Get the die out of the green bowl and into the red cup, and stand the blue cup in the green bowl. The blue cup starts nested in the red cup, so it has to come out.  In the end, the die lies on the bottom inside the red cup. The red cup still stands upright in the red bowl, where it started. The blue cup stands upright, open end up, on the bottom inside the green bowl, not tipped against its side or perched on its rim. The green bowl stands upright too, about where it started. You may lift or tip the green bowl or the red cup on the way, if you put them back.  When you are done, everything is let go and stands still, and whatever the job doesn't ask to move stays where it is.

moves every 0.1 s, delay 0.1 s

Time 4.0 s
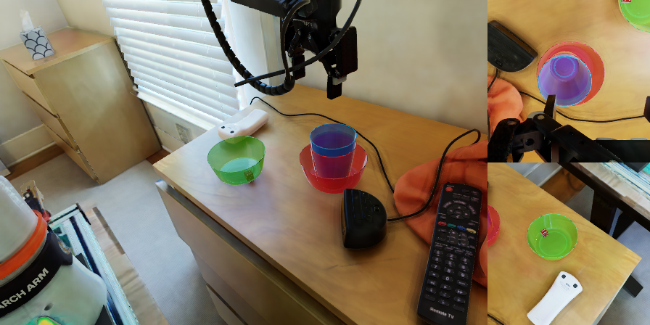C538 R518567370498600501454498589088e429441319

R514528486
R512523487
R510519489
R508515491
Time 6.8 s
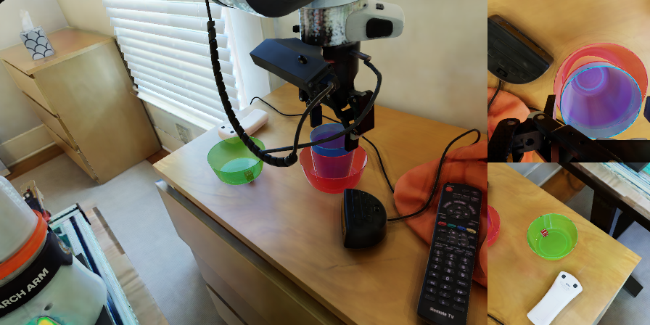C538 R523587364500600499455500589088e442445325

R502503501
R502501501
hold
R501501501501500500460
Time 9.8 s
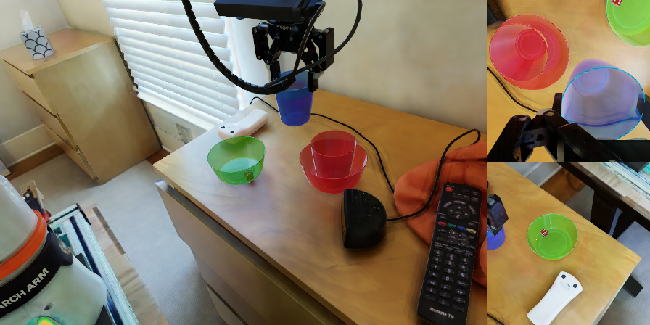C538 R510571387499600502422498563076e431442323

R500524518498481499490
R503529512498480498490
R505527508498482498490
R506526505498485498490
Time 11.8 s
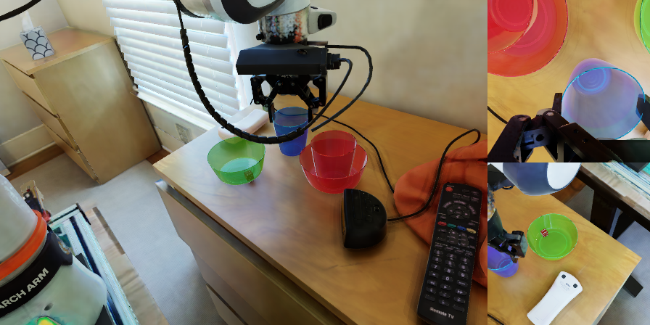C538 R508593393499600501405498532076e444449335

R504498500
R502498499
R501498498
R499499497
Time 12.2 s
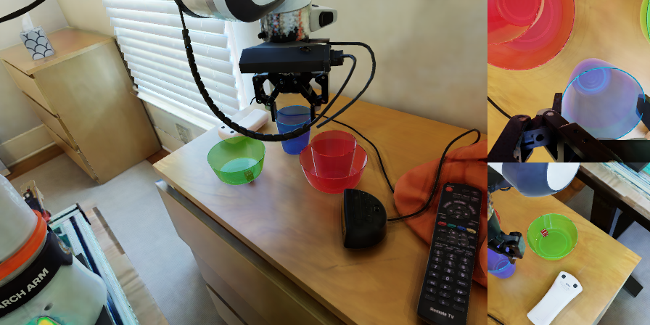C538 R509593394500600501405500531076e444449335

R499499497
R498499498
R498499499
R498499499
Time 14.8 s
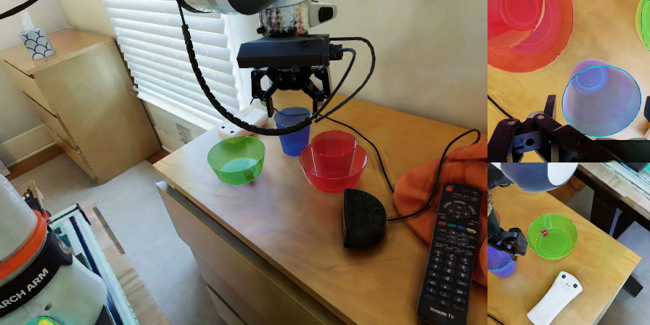C538 R509590393500600498405500530087e442448334

R473472489494475499481
R463485484493472499486
R456498480493471500473
R454505478493471500483
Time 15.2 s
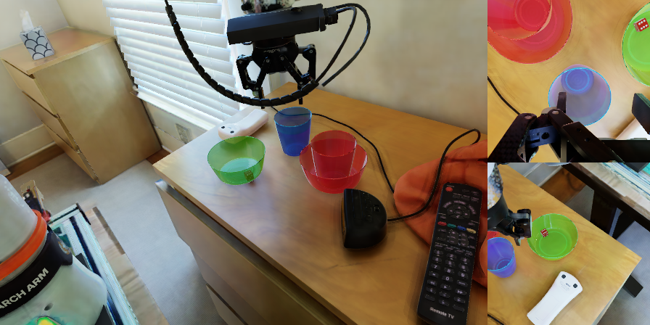C538 R502581390502600491400503509068e434444329

R454507478493470500470
R457507479494471500479
R469504485496478500488
R475508489497480499489
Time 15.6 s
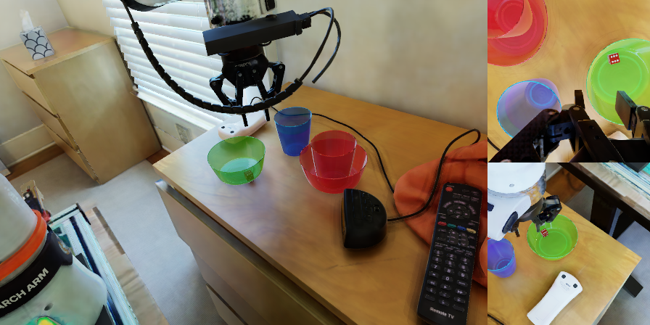C538 R489583384505599483402502482038e429442326

R481511492498482499490
R483514494498482499490
R486514497500485500500
R490514501500486500500
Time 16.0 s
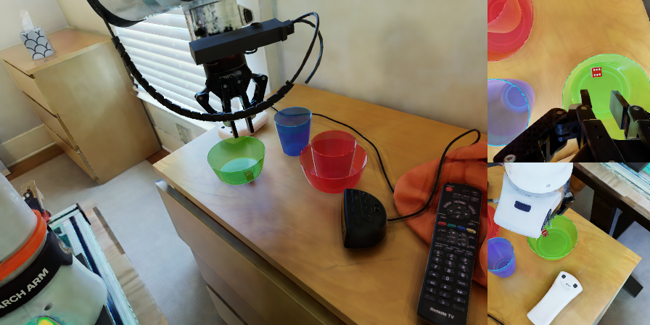C538 R483586380508597479405501467027e426441325

R495513503501488500500
R497513505501489500500
R498515506501490501500
R498516507501490501500
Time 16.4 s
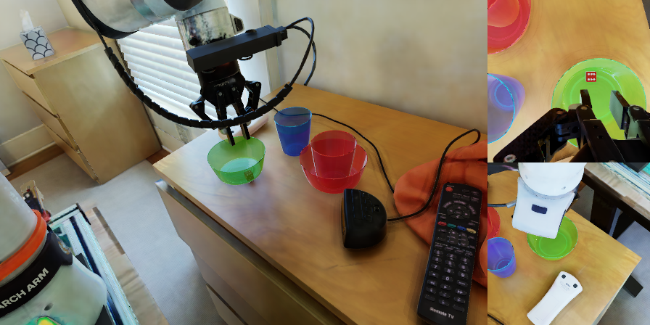C538 R482588378511597478409501459027e426441325

R498517507501490501500
R498516508501491501500
R497513508502493501500
R498510509502495502500
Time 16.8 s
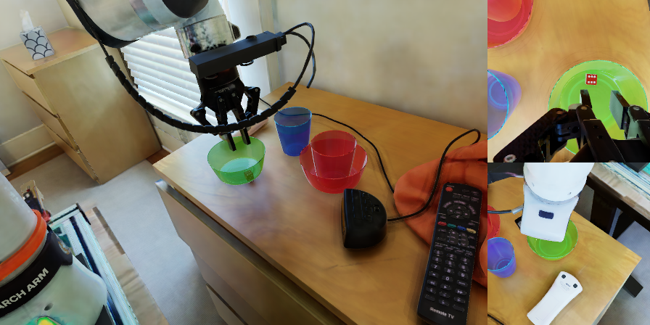C538 R481591377513596476411500453027e428442326

R498508509503496501500
R499507509503496501500
R499507509503496501500
R499507508503497501500
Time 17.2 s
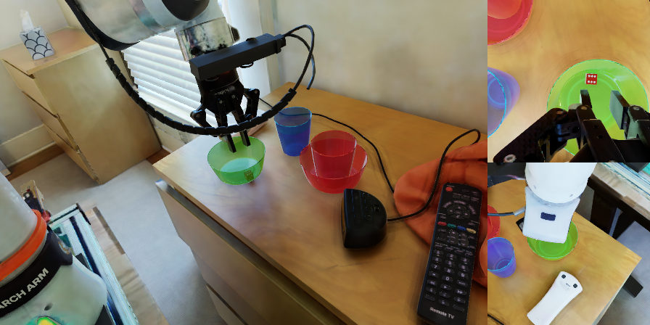C538 R481592378513596477412500452027e428442327

R499506506502497501500
R499504503
R500502501
hold
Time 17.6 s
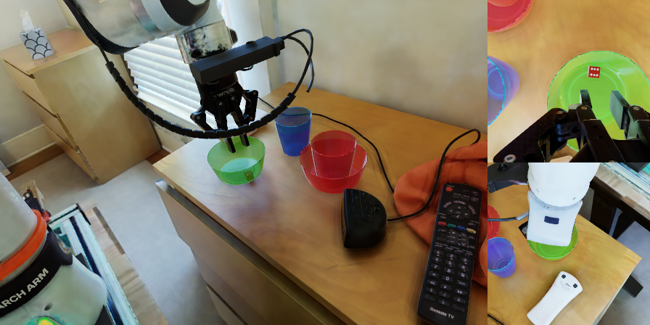C538 R480594380513597479413500450027e429442328

R502499499
R502499499
hold
hold
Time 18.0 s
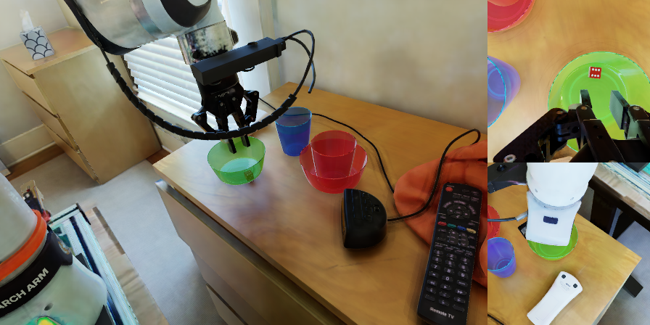C538 R481594380512597479414500450027e430442328

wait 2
R501510496
R501518493500501500500
R501523491
R501525490500503501500
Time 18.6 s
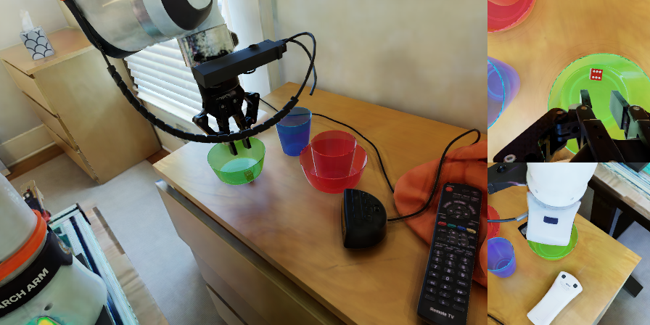C538 R481595379513597479414500448027e431443329

R502523491500504500500
R503520493500504500500
R503516494500503499500
R502514496
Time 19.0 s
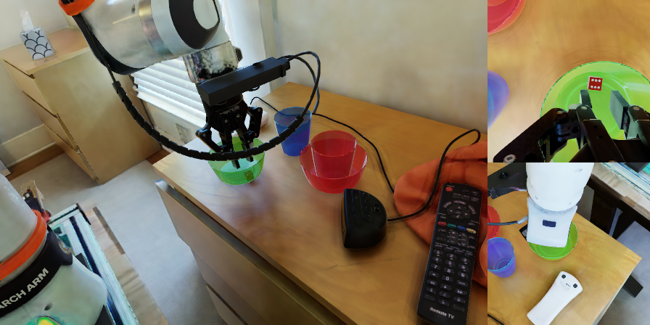C538 R481601376512597479414500449027e435445332

R503512496
R503512496
R503512496500503499500
R503510497500503499500
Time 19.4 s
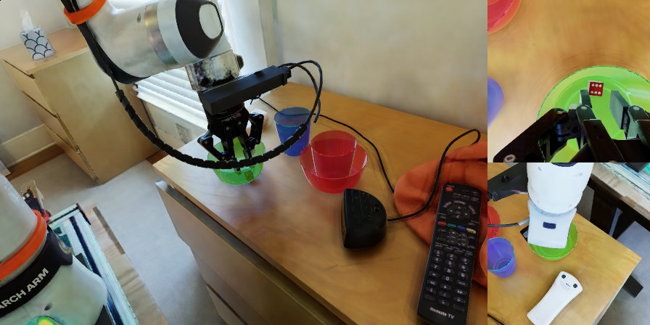C538 R481604375512597479414500449027e437446333

R503508498
R503505499
R503503500
R504502500
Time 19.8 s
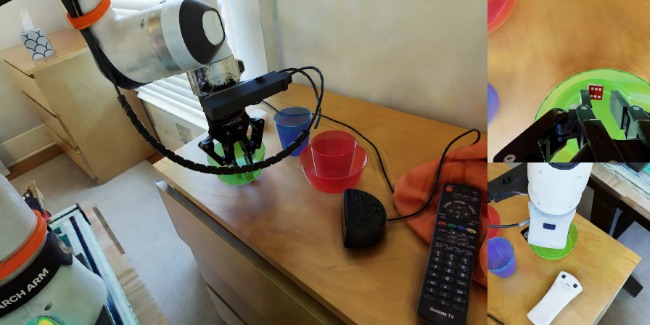C538 R481606375512597479414500449027e439447334

R504502500
R503502500
R502502501
R501501502
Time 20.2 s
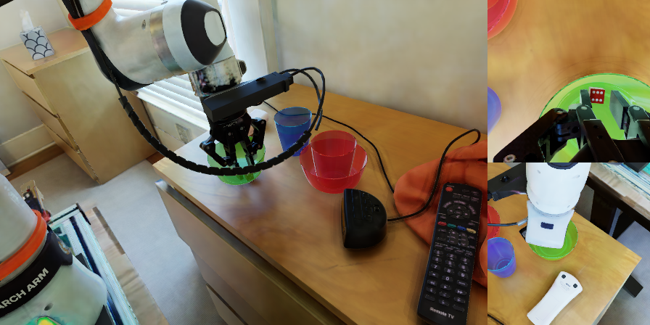C538 R482606374512597479413500451027e439447334

R500501502
hold
hold
hold
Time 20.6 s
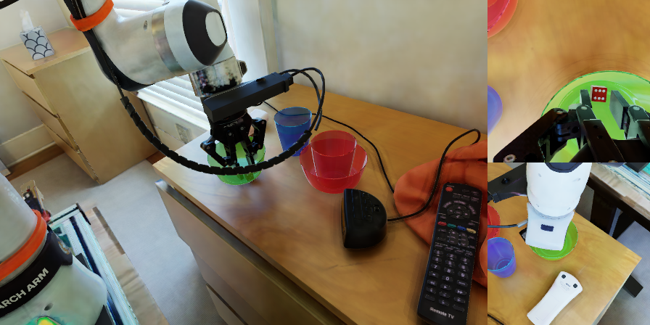C538 R482607375512597479413501451027e439447335

hold
R500499499500500500472
R500499499500500500472
R500499499500500500475
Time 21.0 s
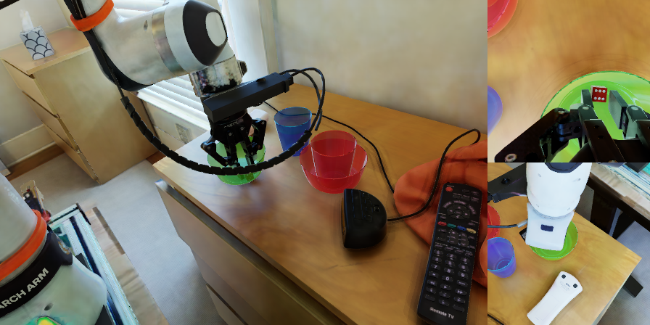C538 R482607375512597479413501451019e439447335

R500499499500500500486
R500499499500500500486
R500499500500500500486
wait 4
R498485504
R496470509500501500490
R493454514502509501490
R490443516503516501490
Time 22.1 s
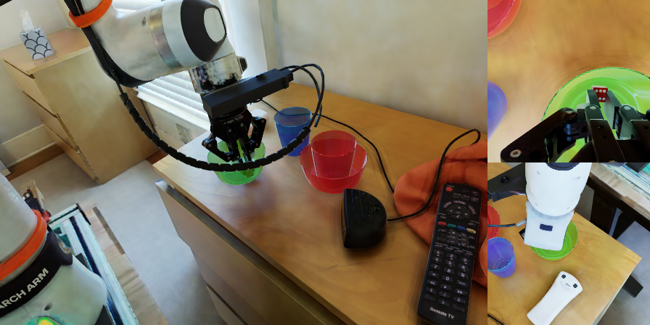C538 R482604376512597480412501453014e437446333

R491436515504521501490
R492435513505523501490
R505443504505525501490
R517452495506526501490
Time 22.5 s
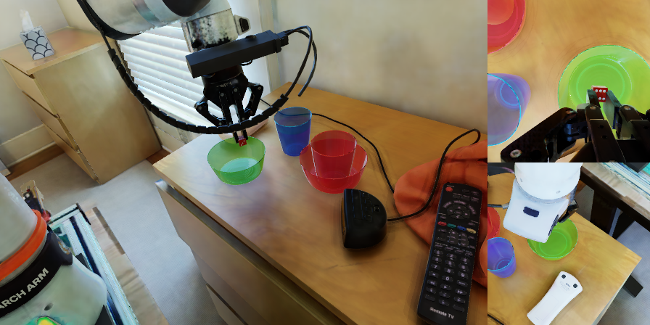C538 R482588382508598483404503473014e427441325

R529470486505526501490
R536484480505525502490
R530495481504521502490
R530500483504520503490
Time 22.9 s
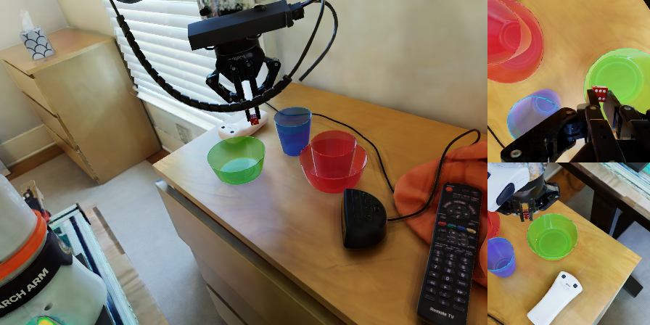C538 R492577378506599487400506497014e423440319

R531502485505521503490
R528503490504518503490
R533504489505519502490
R536505489505521502490
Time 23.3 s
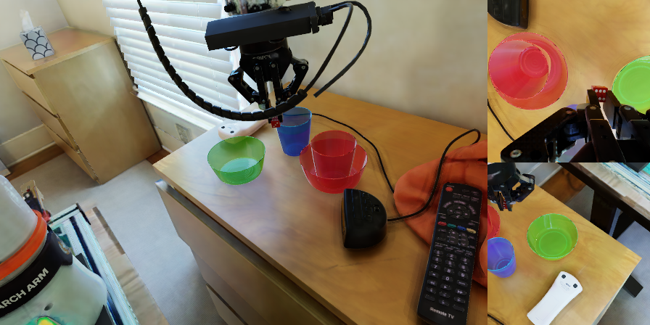C538 R501576372503599490401505516014e425440319

R532505492505519502490
R532506492505518501490
R530506494505516501490
R527507495505515501490
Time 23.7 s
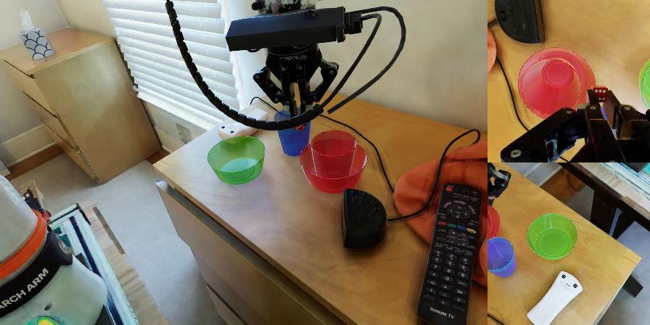C538 R511576367502600493406504534014e430441320

R524506496505513501490
R518506499504510501490
R514508500503509502490
R511509502503508502490
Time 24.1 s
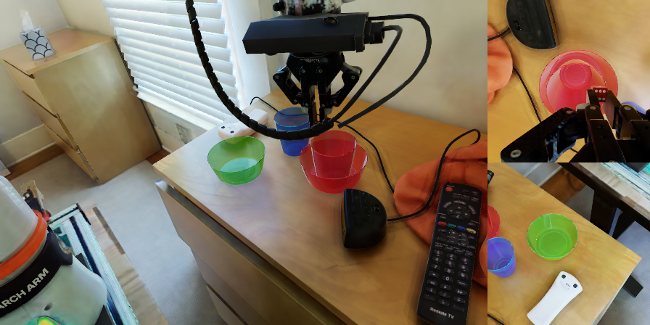C538 R518577365501600496410503544014e433442321

R510510502503508501490
R510511502503507501490
R509511502503507501490
R509511501503507501490
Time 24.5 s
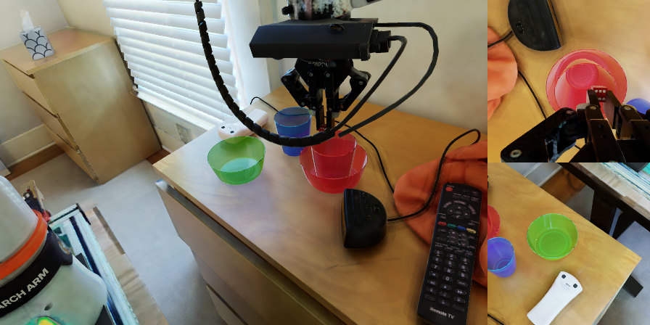C538 R520579364501600498413502550013e435442321

R509510501502506501490
R507508502502505501490
R505506504502503501490
R504505505502503501490
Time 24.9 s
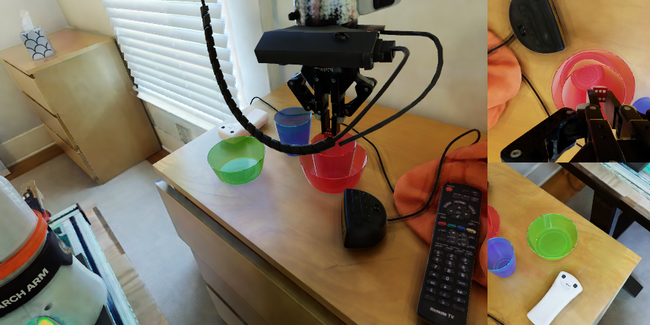C538 R522580363501600498415502553013e437443322

R503504505502502501490
R502504504
R502504504
R502504503
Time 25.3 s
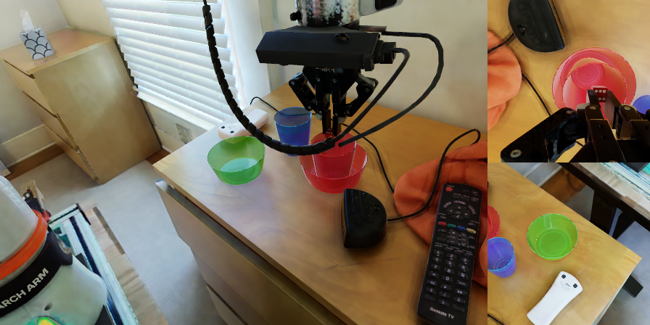C538 R522581363501600499416501555013e437443322

R501503503
R501502502
hold
hold
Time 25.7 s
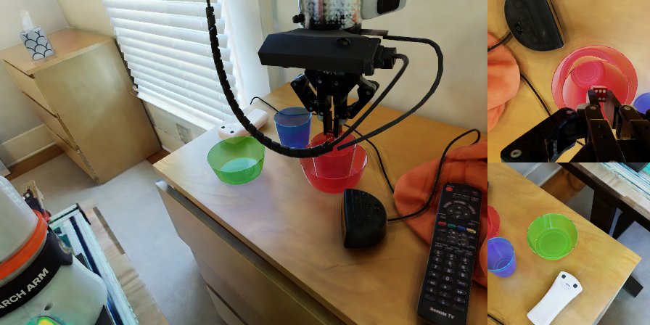C538 R523582364500600500417500556013e439444323

hold
hold
hold
hold
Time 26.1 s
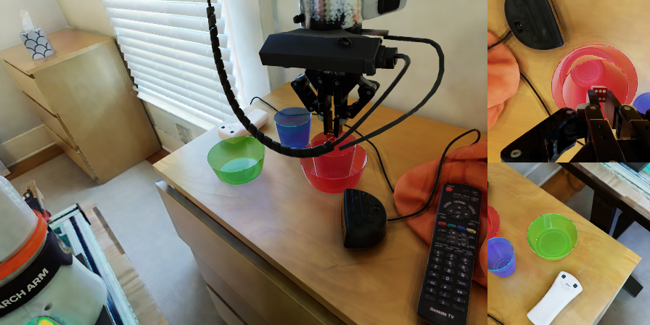C538 R523582364500600500417500555013e439444323

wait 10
R500511501
R502522503
R502532502
R501540501
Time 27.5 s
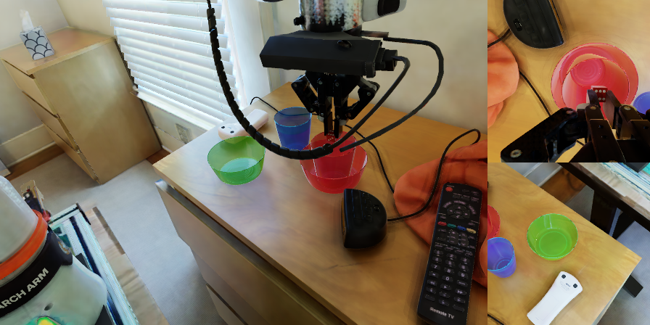C538 R523583365500600500417500555013e440444324

R500539500
R500535500
R500526500
R501518500
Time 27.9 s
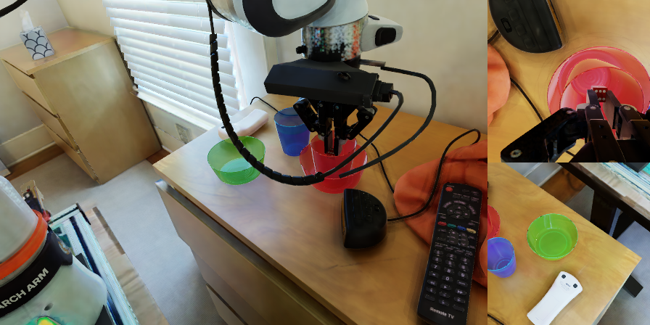C538 R523593365500600500417500555013e446447328

R502511500
R502507500
R502505500
R502504501
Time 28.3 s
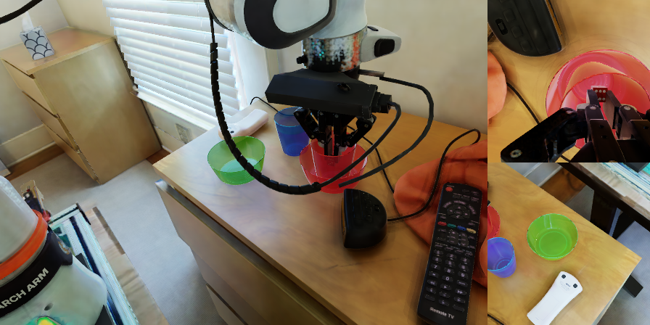C538 R523596365500600500417500555013e448449329

R501504501500500500514
R501504501500500500508
R501504501500500500508
R501503500
